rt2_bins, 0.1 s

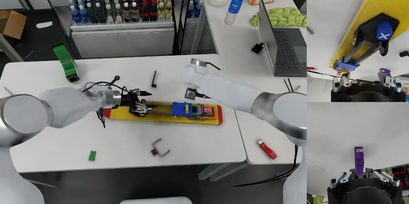R 771 -182 78, 67 -21 -71, 32 95 2, 24. L 598 27 97, 24 -84 -49, 94 33 -10, 68. Camera 168 37 896, 47 -1 -88, -3 -100 0

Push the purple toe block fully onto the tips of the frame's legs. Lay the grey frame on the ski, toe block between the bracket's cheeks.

0 128 128 128 128 128 128 187 126 129 127 136 126 116 65
